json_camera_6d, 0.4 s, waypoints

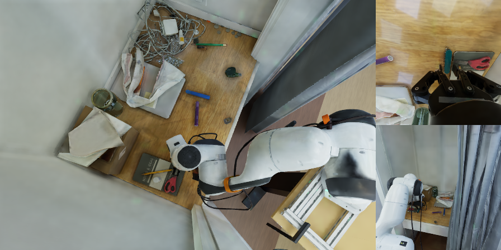R -42 154 1058, -14 16 98, -32 93 -20, 38. Camera 1102, 0 -20 -98
{"arm": {"position": [-0.042, 0.154, 1.058], "rotation": [0.938, 0.336, 0.082, -0.315, 0.929, -0.195], "gripper": 0.038}}

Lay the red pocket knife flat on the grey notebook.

{"arm": {"position": [-0.056, 0.153, 1.072], "rotation": [0.938, 0.330, 0.104, -0.308, 0.933, -0.186], "gripper": 0.037}}
